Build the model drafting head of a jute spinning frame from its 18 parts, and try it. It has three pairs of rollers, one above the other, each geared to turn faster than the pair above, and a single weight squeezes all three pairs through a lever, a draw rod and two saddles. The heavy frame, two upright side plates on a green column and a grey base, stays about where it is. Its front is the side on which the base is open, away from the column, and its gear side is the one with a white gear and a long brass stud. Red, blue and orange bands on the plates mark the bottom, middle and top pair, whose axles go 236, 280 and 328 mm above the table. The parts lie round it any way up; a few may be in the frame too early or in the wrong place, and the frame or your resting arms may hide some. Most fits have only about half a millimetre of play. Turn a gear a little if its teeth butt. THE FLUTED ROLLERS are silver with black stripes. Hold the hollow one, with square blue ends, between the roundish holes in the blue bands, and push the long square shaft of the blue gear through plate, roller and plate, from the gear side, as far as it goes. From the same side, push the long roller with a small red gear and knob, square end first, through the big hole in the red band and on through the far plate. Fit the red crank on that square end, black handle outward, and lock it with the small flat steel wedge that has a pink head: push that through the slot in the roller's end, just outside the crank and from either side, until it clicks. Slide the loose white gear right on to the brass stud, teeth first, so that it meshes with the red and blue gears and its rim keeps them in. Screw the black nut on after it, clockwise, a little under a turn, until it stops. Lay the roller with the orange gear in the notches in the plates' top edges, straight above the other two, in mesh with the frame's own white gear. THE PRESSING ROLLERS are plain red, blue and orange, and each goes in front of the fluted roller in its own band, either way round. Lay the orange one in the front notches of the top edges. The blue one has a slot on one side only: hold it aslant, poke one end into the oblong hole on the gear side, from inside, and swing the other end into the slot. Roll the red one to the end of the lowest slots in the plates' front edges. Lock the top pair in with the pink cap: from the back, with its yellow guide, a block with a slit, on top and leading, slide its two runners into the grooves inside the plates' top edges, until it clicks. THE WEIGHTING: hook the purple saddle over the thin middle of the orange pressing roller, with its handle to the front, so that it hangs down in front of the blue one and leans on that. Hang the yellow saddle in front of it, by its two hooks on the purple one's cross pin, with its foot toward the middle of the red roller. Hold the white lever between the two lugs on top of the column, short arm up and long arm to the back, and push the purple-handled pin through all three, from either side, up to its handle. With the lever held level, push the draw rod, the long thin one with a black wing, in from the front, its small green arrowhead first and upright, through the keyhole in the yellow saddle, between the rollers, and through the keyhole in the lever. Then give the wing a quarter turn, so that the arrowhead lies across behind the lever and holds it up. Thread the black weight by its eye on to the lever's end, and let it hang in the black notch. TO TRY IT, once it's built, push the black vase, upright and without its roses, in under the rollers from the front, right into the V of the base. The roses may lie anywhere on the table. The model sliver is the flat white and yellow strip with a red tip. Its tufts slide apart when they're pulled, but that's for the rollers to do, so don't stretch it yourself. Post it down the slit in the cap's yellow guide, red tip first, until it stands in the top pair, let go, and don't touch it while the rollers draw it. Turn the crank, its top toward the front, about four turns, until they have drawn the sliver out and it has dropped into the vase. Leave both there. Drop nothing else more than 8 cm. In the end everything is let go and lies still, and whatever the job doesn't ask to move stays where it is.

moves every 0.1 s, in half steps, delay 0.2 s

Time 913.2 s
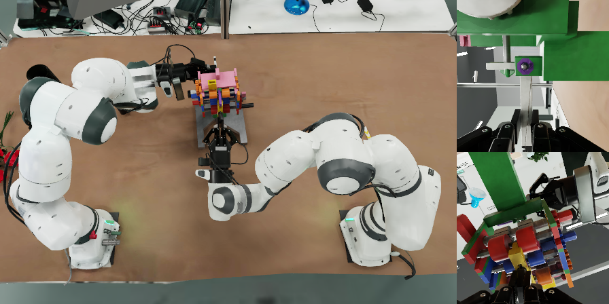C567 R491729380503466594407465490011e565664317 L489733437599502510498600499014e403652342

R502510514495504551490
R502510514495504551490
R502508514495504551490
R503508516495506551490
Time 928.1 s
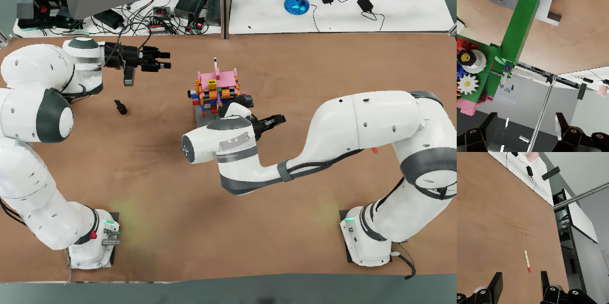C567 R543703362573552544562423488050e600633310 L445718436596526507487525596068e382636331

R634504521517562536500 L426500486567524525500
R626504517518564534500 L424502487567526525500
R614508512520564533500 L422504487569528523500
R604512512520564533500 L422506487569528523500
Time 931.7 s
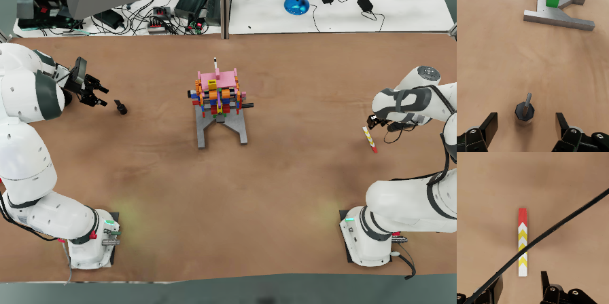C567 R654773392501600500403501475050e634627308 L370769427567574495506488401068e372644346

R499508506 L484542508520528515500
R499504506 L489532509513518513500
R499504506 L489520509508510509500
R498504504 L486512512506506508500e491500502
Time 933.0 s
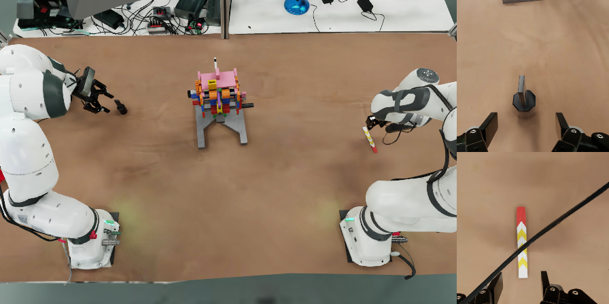C567 R654774392500600501403501477050e634627310 L371778426563577493491498400068e372647349

L482496507504504507500
L485498504502504506500
R498498504 L487498503502504506500
R498498504 L487498503502504506500
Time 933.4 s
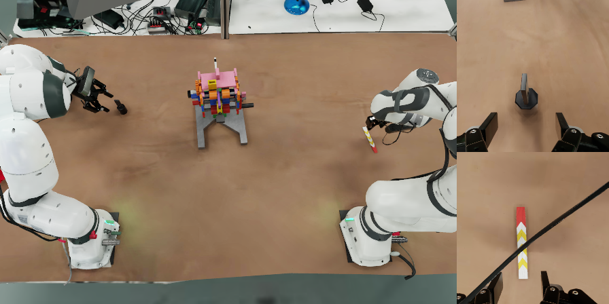C567 R654775392500600501403500478050e634628310 L370778427563578494491499400068e372647349

R498498504 L487498503502504506500
R498498504 L487498503502504506500
R498498504 L487498503502504506500
R498498504 L488496502502504506500
R498498504 L493496501
L497494500
L500494500
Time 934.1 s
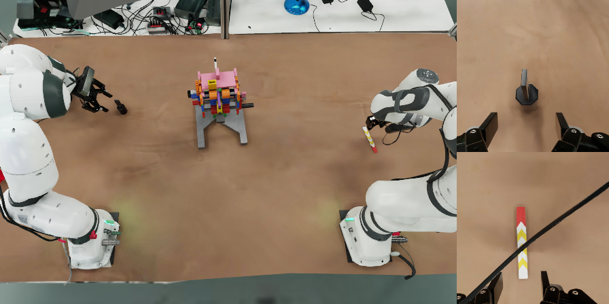C567 R654775392500600501403501478050e634628310 L368778428561579494490500401068e372648349

L500494500
L500494500
L500496497
L500496497
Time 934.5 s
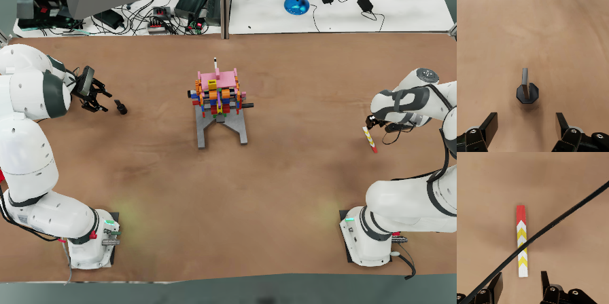C567 R654775392500600501403501478050e634628310 L369778428560580494489500401068e372648350

L502496499
L502496499
L502496499
L500496497
L514512498
L527530498
L526530497
L529540497499498498500
L527546498
L527548501
L525546502500494497500
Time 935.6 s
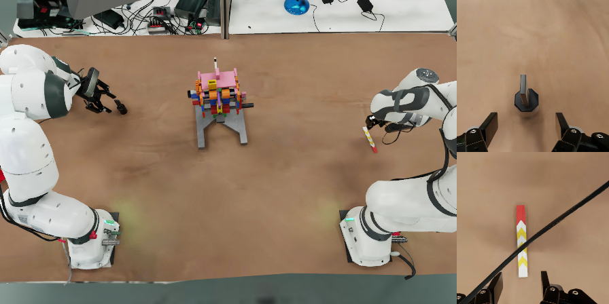C567 R654775393500600501403501478050e634628310 L373781427560580492487500401068e373648350

L523540502500494497500
L518534503502494496500e499514514
L517528504502494496500e497512513
L517526504502494496500
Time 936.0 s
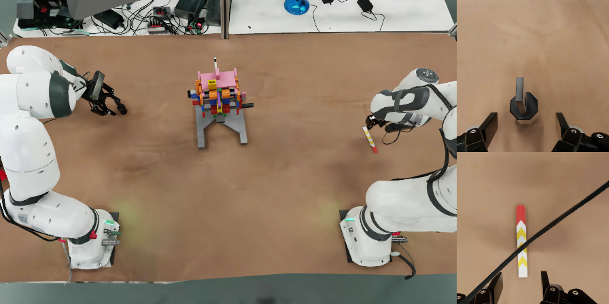C567 R654775392500600501403500478050e634628310 L376786426559580491487498401068e374650352

L514526504502494496500
L515528503503494497500
L513524503503494497500
L510520502503494497500
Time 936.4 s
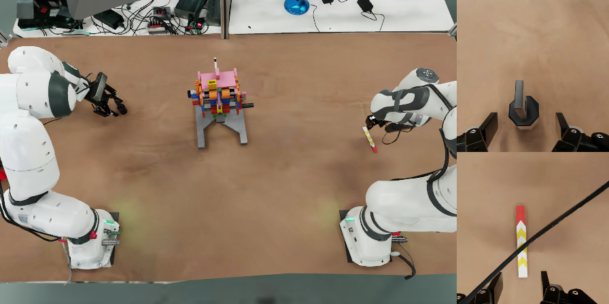C567 R654775392500600501403500478050e634628310 L377788427560580491487499401068e374651353

L507516502500494497500
L505514503500494497500
L505514503500494497500
L505514503500494497500
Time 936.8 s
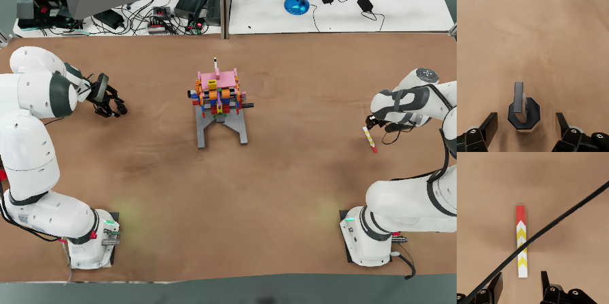C567 R654775392500600501403500478050e634628310 L378789427560580491487499401068e374651353

L505514503500494497500
L505514503500494497500
L504512502
L501508502
L501504502
hold
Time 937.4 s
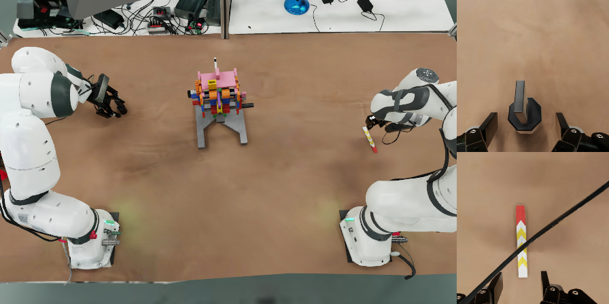C567 R654775392500600501403500478050e634628310 L379791427561579493489499401068e374652354

hold
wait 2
L500498503503500500460
L498498501503500500460
L500498500501500502460
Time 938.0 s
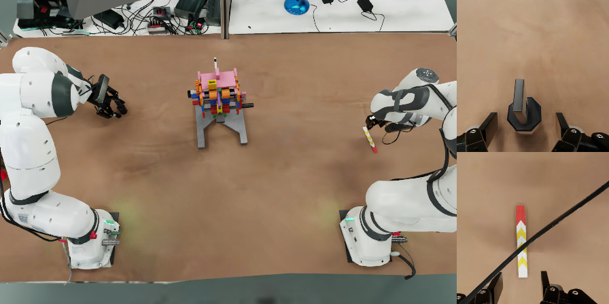C567 R654775392500600501403500478050e634628310 L379791427561579493490499401067e374652354

L499500498500500500460
L499500498500500500463
L500500497500500500464
L500500497500500500464
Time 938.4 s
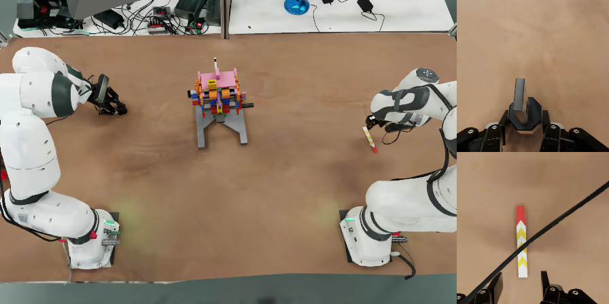C567 R654775392500600501403500478050e634628310 L379791427561579494490500401036e374652354

hold
hold
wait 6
L502486499
L503474497
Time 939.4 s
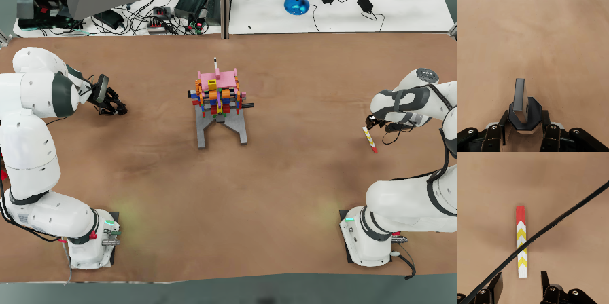C567 R654775392500600501403500478050e634628310 L379791427561579494490500401036e374652354

L504458499
L507444499
L518428503
L531416506
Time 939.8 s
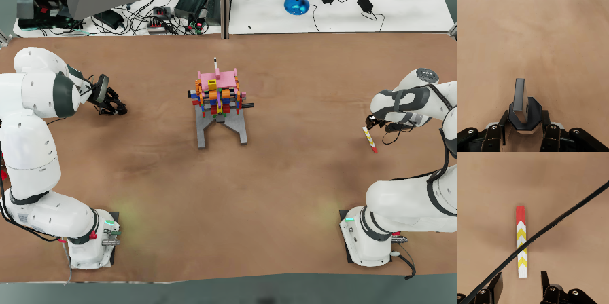C567 R654775392500600501403500478050e634628310 L379790428560580494489501401036e375652353

L552412509496496498490
L569414511494494499490
L563426507494496499490
L566434510496496501490
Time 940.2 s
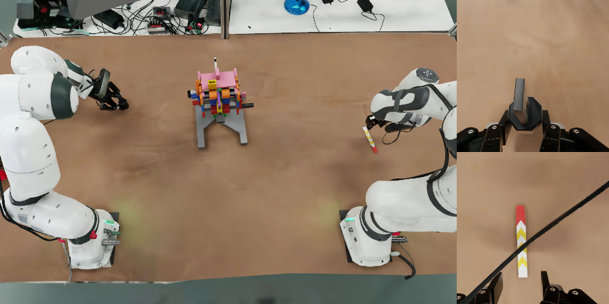C567 R654775392500600501403500478050e634628310 L385782431561579496491502400036e377649350

L565440516497496503490
L570442522497494503490
L578440528497494503490
L585438536497494503490
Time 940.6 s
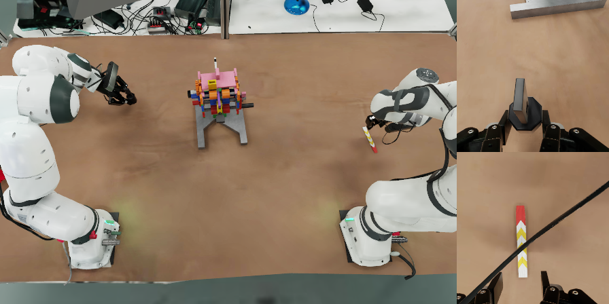C567 R654775392500600501403500478050e634628310 L395777433561579496493501400036e380646347

L586440541498494501490
L584440542498494501490
L584442542498494501490e502492490
L583444543499494498490e502494493
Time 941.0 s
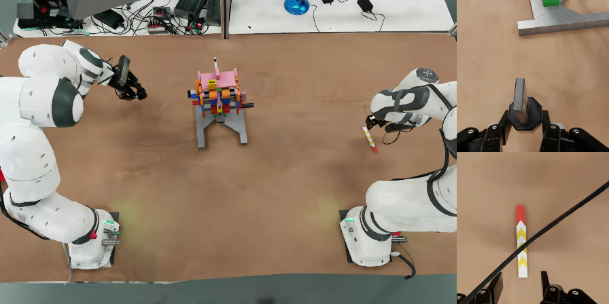C567 R654775392500600501403500478050e634628310 L409772437561579497494500400036e383646345

L584444545500494500490
L582444546498494501490
L582446546498492501490
L585450546498492501490
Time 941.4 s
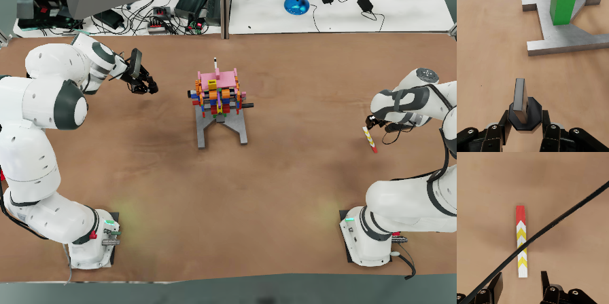C567 R654775392500600501403500478050e634628310 L422767442562579498497500400036e386646344

L587456548500494503490
L585460549500494503490
L588464552500494503490
L586464553498492504490
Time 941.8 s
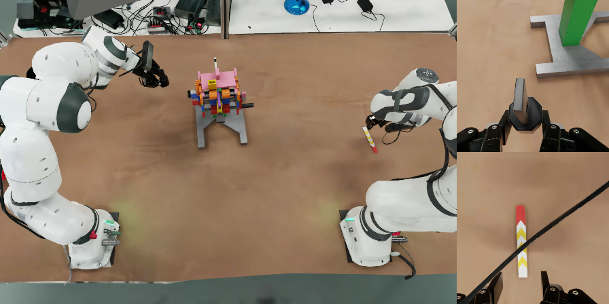C567 R654775392500600501403500478050e634628310 L435762446562578500499500400036e389647344

L587464555498492504490
L587464555500494503490
L589464554500494503490
L588464552500494503490
